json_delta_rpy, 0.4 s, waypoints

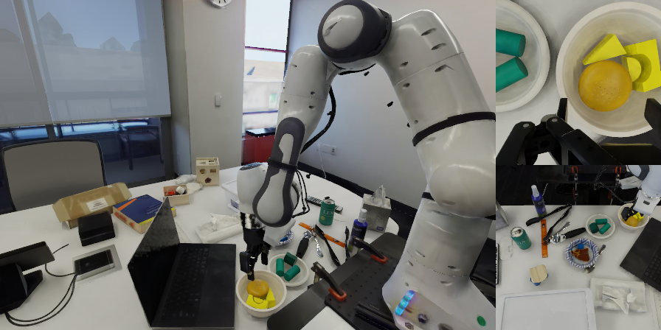R 364 162 89, -17 -2 -98, -31 95 4, 79. Camera -69 565 673, 73 -58 -36, -61 -79 3

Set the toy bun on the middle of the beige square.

{"arm": {"position": {"x": -8.2, "y": 7.1, "z": 8.9}, "rotation": {"roll": -0.6, "pitch": -1.4, "yaw": 5.1}}}
